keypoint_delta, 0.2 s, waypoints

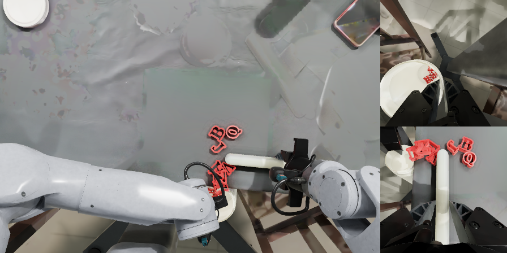R 158 794 -157, -32 95 2, 9 1 100, 26. L -20 860 -282, 4 95 -31, -95 -5 -30, 5. Camera 819, -5 99 -9, 100 5 0

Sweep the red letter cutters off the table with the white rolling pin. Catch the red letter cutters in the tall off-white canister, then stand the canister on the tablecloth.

R497500465502500528498499476 L499500501505501502495500499
